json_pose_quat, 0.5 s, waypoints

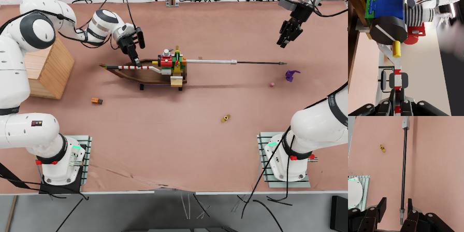R 451 -512 231, -48 32 -82, 86 -1 -51, 38. L 378 165 179, -88 -47 2, 2 -1 100, 12. Camera -225 8 1027, 37 -1 -93, -2 -100 0
{"right": {"position": [0.451, -0.512, 0.231], "rotation": [0.293, -0.705, -0.642, 0.072], "gripper": 0.038}, "left": {"position": [0.378, 0.165, 0.179], "rotation": [0.608, 0.603, -0.357, -0.373], "gripper": 0.012}}

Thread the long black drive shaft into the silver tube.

{"right": {"position": [0.440, -0.573, 0.213], "rotation": [0.275, -0.701, -0.654, 0.071], "gripper": 0.039}, "left": {"position": [0.378, 0.165, 0.178], "gripper": 0.000}}
